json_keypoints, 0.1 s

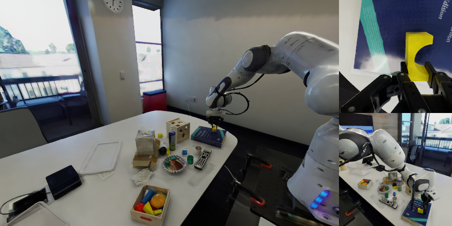R 522 -485 87, -5 -7 -100, 94 32 -7, 29. Camera 159 533 617, 60 -72 -36, -77 -63 -2
{"arm": {"points": [527.2, -476.8, 206.4, 498.7, -493.0, 88.4, 544.5, -477.3, 85.2]}}

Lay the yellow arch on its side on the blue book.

{"arm": {"points": [526.7, -476.8, 206.3, 512.0, -486.4, 87.2, 530.8, -479.8, 86.0]}}
